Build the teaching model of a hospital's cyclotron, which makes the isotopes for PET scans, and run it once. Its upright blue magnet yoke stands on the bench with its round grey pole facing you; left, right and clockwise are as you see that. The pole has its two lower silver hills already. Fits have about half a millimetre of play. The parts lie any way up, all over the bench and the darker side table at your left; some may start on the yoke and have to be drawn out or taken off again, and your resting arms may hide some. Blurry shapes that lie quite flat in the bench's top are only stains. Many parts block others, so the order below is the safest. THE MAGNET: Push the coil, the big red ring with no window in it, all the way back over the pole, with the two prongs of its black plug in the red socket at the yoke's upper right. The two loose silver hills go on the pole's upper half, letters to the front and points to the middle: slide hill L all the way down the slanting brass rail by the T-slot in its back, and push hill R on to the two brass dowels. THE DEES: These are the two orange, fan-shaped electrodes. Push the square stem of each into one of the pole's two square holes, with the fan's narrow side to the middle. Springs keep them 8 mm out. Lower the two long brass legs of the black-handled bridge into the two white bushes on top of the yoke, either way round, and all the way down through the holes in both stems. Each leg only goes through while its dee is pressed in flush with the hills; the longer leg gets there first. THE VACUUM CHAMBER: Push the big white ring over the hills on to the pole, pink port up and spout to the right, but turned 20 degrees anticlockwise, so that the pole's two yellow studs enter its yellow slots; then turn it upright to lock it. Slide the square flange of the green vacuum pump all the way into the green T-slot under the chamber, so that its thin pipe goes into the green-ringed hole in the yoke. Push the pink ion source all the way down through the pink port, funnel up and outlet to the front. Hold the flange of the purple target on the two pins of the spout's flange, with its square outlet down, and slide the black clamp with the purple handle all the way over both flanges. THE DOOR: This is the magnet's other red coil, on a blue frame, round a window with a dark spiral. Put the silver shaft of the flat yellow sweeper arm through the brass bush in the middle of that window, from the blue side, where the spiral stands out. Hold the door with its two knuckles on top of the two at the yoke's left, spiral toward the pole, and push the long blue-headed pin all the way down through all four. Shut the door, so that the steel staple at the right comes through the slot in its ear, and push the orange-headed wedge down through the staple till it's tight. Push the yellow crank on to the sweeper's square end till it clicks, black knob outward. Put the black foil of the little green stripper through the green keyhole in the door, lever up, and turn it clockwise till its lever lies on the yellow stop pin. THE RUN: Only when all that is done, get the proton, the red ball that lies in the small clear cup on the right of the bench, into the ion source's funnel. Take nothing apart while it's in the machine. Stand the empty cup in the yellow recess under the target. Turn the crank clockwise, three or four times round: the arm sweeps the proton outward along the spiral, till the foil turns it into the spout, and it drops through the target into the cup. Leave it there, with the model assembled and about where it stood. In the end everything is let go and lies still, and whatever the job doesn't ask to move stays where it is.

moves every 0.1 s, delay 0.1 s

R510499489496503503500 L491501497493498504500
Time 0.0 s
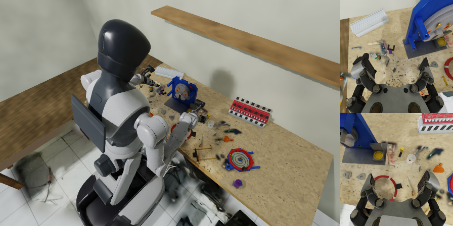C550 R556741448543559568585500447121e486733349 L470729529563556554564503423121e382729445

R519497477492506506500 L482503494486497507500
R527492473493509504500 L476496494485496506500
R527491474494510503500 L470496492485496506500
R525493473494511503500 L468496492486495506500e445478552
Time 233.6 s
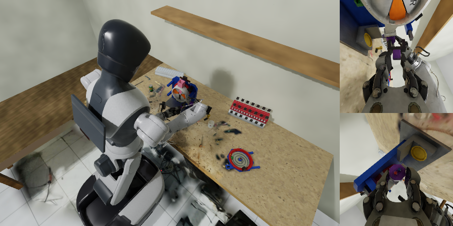C550 R554755490500562579460572443043e488725396 L522753474588491547495401491020e395729451

L505505499497496501490
L504503499497495502490
L505503501496493502490
L506503499496492502490
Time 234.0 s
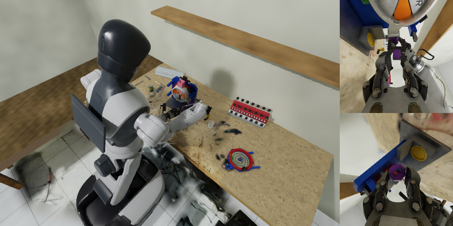C550 R554755490500562579460572443043e488725396 L525754474584496554498400495020e399730446

L506505500496492503490
L505503499497495502490
L502502500
hold
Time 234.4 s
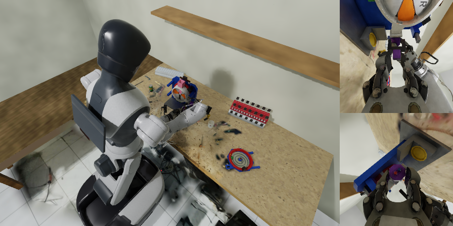C550 R554755490500562579460572443043e488725396 L527755473579501561501400500020e404729442

hold
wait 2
L502500503
L503500505500499499490
L504500506
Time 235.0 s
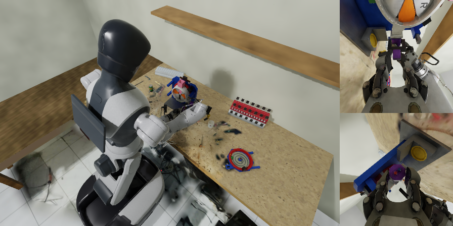C550 R554755490500562579460572443043e488725396 L527755474579501562501400500020e405729442

L504500506501500499490
L505500507
L504500505
L502499502
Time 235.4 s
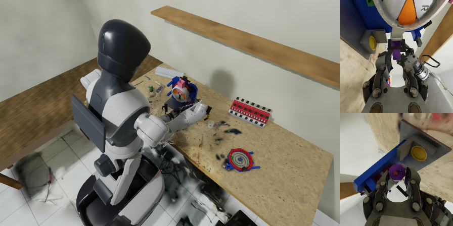C550 R554755490500562579460572443043e488725396 L529756477578499562500400499020e407729443

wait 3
L501500500
L501500501
L502500502
L502500503
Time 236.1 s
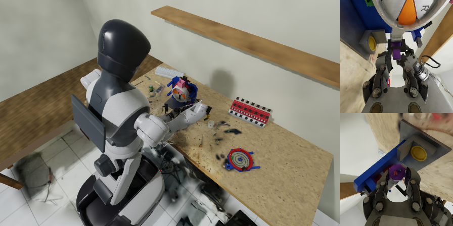C550 R554755490500562579460572443043e488725396 L530756477579499562500400499020e408728444

L503500503
L503500504
L502499502
hold
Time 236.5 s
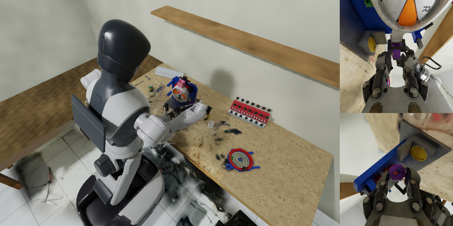C550 R554755489500562579460572443043e488725396 L530756479579499562500400499020e408728444

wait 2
L502500503501500501490
L504500505
L504500506
L504499506
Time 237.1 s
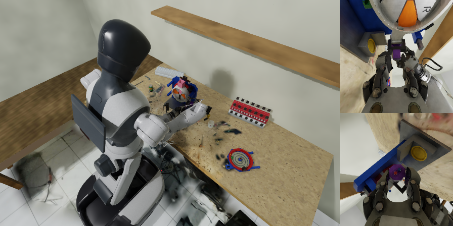C550 R554755490500562579460572443043e488725396 L531756480579499562501400498020e409728445

L504499506
L505500506
L505500506
L505499506
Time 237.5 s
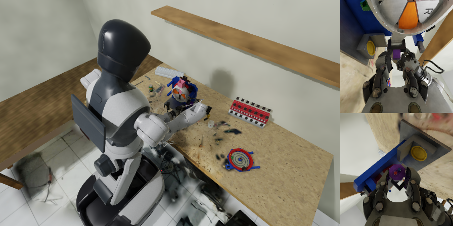C550 R554755490500562579460572443043e488725396 L533756482579499562501400498020e411728446

L503499504
hold
hold
hold
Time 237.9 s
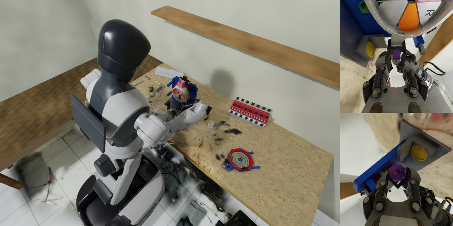C550 R554755490500562579460572443043e488725396 L534756483579500562501400498020e412727446

L501499501
L501500503
L501500503
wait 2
L501500501
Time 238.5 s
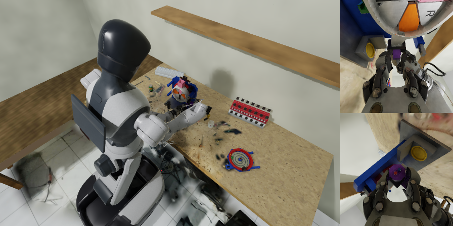C550 R554755490500562579460572443043e488725396 L534756484579499562501400498020e413727447

L501500502
L501499503
L501500502
hold
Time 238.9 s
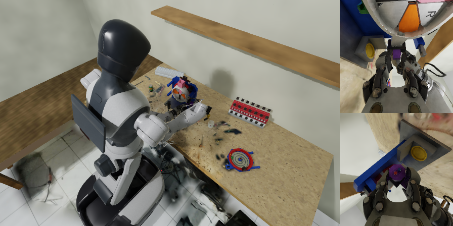C550 R554755490500562579460572443043e488725396 L535756485579500562501400498020e413727447

Le499500505
Le499500505
hold
hold
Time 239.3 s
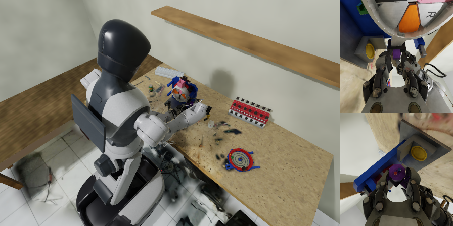C550 R554755489500562579460572443043e488725396 L535756485579499562501400498020e413727448

hold
L500500501
L501500502
L501500502
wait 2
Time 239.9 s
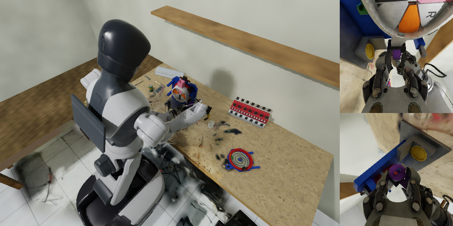C550 R554755490500562579460572443043e488725396 L535756485579499562501400498020e414727448

hold
R500500500500501500514 L500499501499500500514
R500500500500501500511 L500499501499500500511
R500500500500500500509 L500500501500500500508
R505498498 L500502500
R505498498
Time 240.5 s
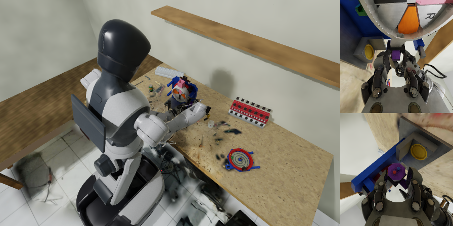C550 R552755490499562579460572443053e488725396 L535755486579499562500400498030e414727448

R503498499
R503498499
R502499500
hold
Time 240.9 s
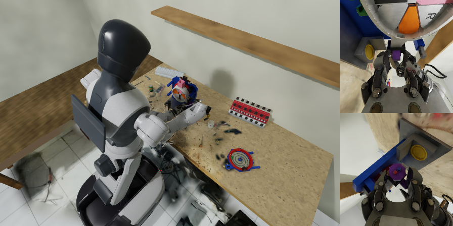C550 R553755490500562579460572443053e488725396 L535755486579500562501400498030e413727448

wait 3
R500491488 L488500490
R501482476 L477500481
R502482474501498496500 L473503480497500499500
R501485477500496492500 L474502484494499497500
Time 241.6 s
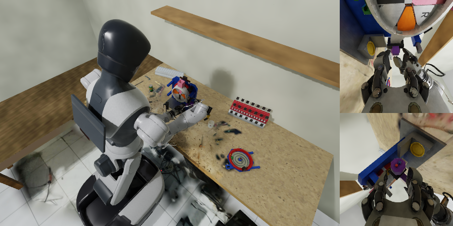C550 R553750484499561579460573444053e488727393 L530755481579499562500400499030e407728447

R498491482500493488506 L475499497488497494500
R497494487501490484506 L475498508484496491500
R493498488500489483509 L474496518484494491505
R492498489500489484507 L472498522484493493505e477501487
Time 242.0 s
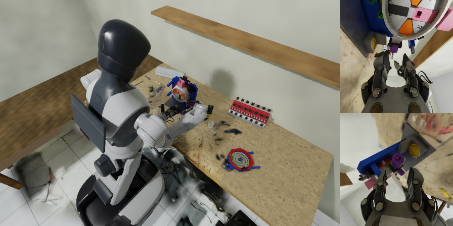C550 R552745478502560580481579442059e488730385 L520754481576503565490402517031e398730443

R491500490500489484509 L472497524485493493505e477500487
R491500490500489483507 L470499525485493494500
R490501490500489484507e503506471 L471499524485493494500
R490501490501489484500e505505469 L471499524485493495500
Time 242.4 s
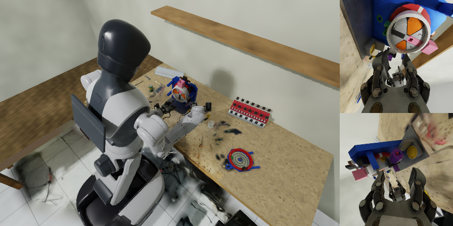C550 R549743474504558581510581442070e488732377 L509753490570511570477410537036e389730440

R490503489500489483505 L471500523485493496500
R489503490500489483500 L470499524485492495500
R488502491500489484507 L471500523485492495505e486497486
R488503491500489484506 L471501523485493496505e487497485
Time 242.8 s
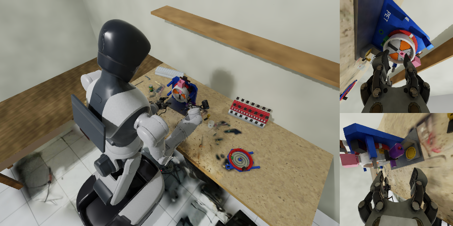C550 R544743471505556583539575447076e489734366 L498753499564523573466423554037e382729437

R489503491500489484507 L469501523484492497505
R488503491500489484500e504499473 L469500523485491497500
R488503492500489483505e505498472 L470500523485491497500
R487504491500489483500 L470502523484492497500
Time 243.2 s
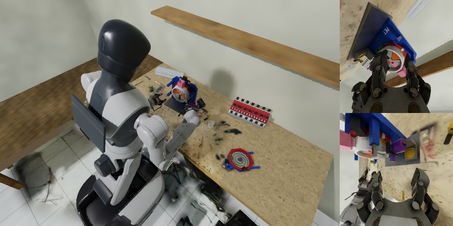C550 R539743468506553584564563456084e490734357 L486753508558537573456439566042e378728433

R487504491500489484505 L470500524484491497500
R487504492500489484500 L470500524484490497500e505500490
R488504492500489484505 L472499524484490497505e511501491
R487504492500489484500 L472500524484490498505
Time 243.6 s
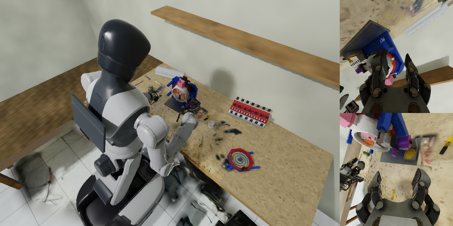C550 R534744465505551586583545468090e491733348 L475754517551553568446459573043e378728431

R487505492500489484508 L474498526485490498500
R486505492500489484506 L475497527485489498500
R487505492500489484506 L477496528484489499500
R487504493500489484500 L480495528484489499500
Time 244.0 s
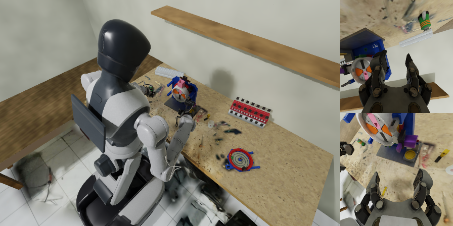C550 R530746462504548587596523483097e492730339 L464755526543568559434478572047e385729433

R487504493499489484500 L482495530485489499500
R486504493500489484500 L484496531485489500500
R487504493500488484500 L486495532486488500500e537498533
R487505493499488484500e513489482 L489495533486487500500e537494535
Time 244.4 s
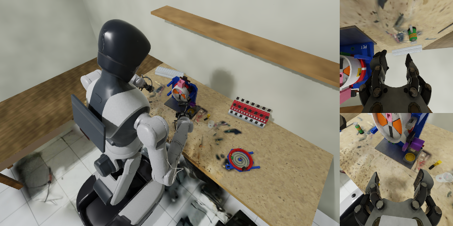C550 R525747459502547588600499498100e495727332 L456754537534581548423494564047e397729444

R488504494500489484500 L492497532486487501500
R487505494500489484500 L494497534487487502500
R488505494500489485500 L496501533488487503500
R489504494500490487500 L509505521487486499500
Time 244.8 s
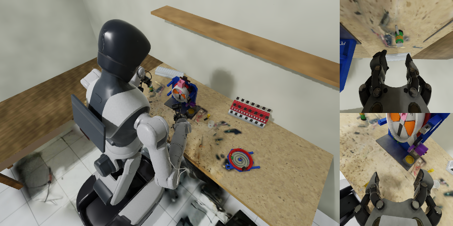C550 R521748457500546589596474513100e499723327 L451754551521590537413500549047e418724456

R492504495499493491500 L505503516492491501500
R493503497499494493500 L503506511495494502500
R495502498500495493500 L502510509495493503500
R495502498500495494500 L500510508496494503500
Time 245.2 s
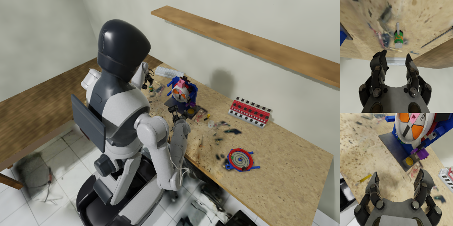C550 R519750455498546589589461522100e502721324 L453757557515595529407504536047e432715463

R495502498500496495500 L500507507498496503500
R496502498500497496500 L499506505498496502500
R496502498500497497500 L500505505498497502500
R497502499 L500503504
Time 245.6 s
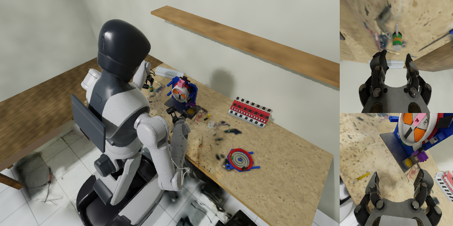C550 R518750454497545589585454526100e504719323 L453760560510596526405502530047e432713467

R495502498500495492500 L500501502
R493502497500491486500
R493502497500489484500e520487494 Le506496499
R496502498500489484500e521486496 Le507495499
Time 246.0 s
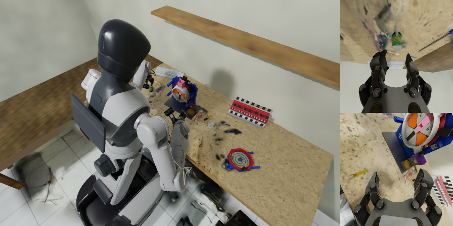C550 R516751454495545589575443533100e507717321 L453760560509596526404501529047e433712468

R498502498500493490500
R499502499500498497500
R500502499
R500502499
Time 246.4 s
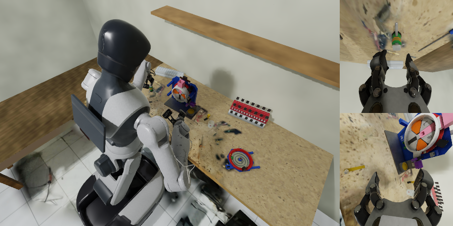C550 R516751453494545589565434538100e512714320 L453760560509596526404501529047e434711468

hold
hold
hold
hold
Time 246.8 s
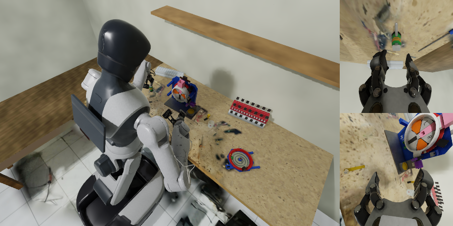C550 R516751453494546589565434538100e512714320 L453760560509596526404501529047e434711468

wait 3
L501508502
L501516504499500500500
L499512502
L500510503
L501511504
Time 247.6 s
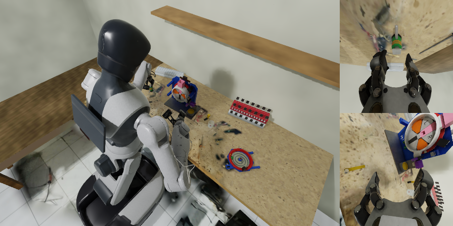C550 R516751453494546589565434539100e512714320 L454765561509597525404501529047e433711469

L500513503499501500500
L500508502
L500505502
L500505502
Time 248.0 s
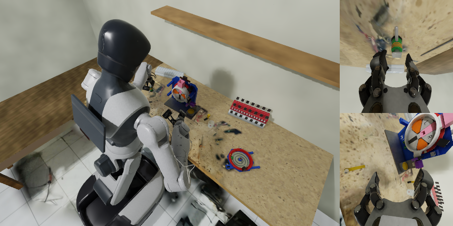C550 R516751453494546589565434539100e512714320 L454769562509597524405501530047e432711470

L499507502
L500508502e502498501
L500508502e503497501
L501505501
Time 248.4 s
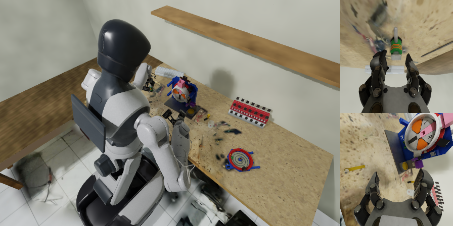C550 R516751453494546589565434539100e512714320 L454772563509597524405501530047e432711471

L500502500500500500460
L500501500500500500460
L499500500500500500466
L499500500500499500473
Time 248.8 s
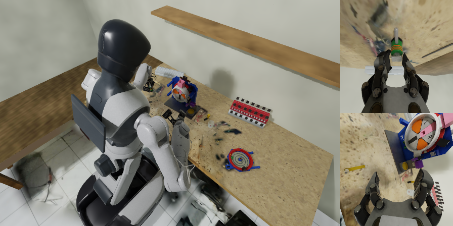C550 R516751453494546589565434539100e512714320 L455773563509597524405501530028e433710471

L499500500500499500473
L500501500500500500473
L500501500
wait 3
R491498510497499500480 L500486500
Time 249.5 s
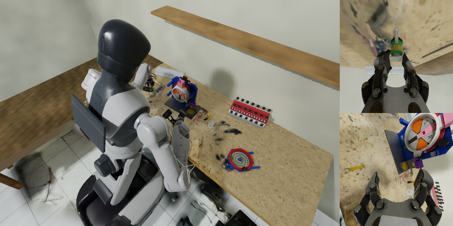C550 R516751453494546589565434539100e512715321 L455773563509597524405501530028e433710471

R482496520494497499480 L500471500
R477489528496497499478 L502463502502503500490
R478489529498498499488 L503463502504507500490
R478492530498497500481 L504474498506512499490
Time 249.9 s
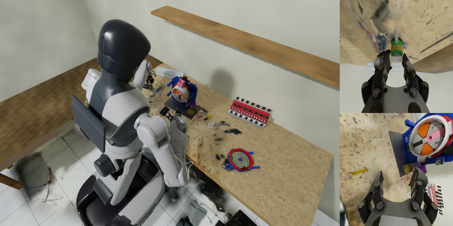C550 R510752459493554584563437546075e511720329 L454763563509597524406501533028e434710470

R480495530497497499486e501515537 L506484494507516499490
R483499531497498499492e502512537 L507495488506517500490e502507480
R485503531497498499500 L509498486506517500490e501507480
R492502520 L510501483505517499490
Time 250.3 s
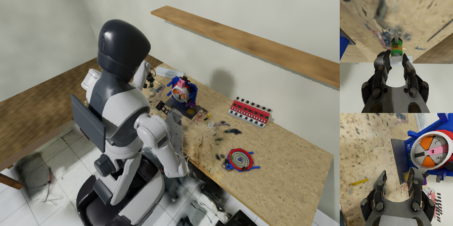C550 R502752470491558581560439551059e510726342 L457757560517594530416497555028e435712464

R496498508 L509503482505518499490
R500498502 L510503480505518499490
L511503479505518499490
L512503477504518499490
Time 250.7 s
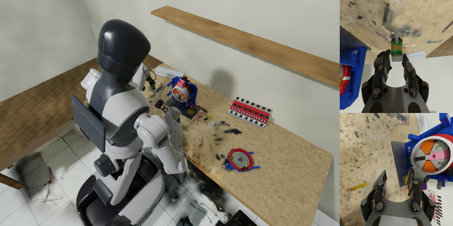C550 R501752473490559580560439552059e510728347 L461758552526591531434493575028e433716456

Re505498500 L512502476504518499490e477517486
Re506498500 L513500476505518498490e472518488
L509501476505519500490
L511499474504519499490
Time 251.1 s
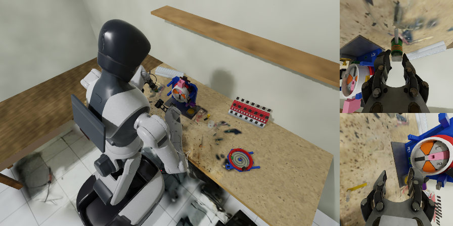C550 R501752474490559580560439552059e511727347 L467758543537589528457489589028e425722450

L512496474504518498490e470514494
L512496473505518498490e456517501
L510497473505519500490
L511496471505519499490
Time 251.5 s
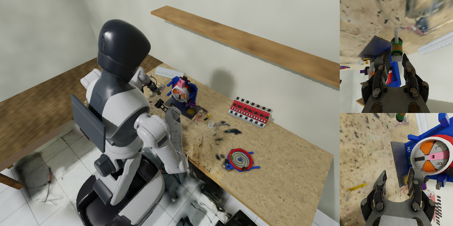C550 R501752474490559580560439552059e511727347 L472757532547586522482485597028e413727449

L512494472505519498490e456507512
L511494470505519498490e455504516
L511494471505519498490
L512493470505519498490
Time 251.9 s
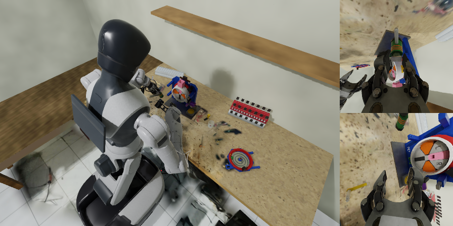C550 R501752474490559580560439552059e511727347 L477754520555582514508478597028e396729453

L513493470505518497490e465494523
L513493470505519496490e465491526
L511494470506519497490
L511494471507518497490
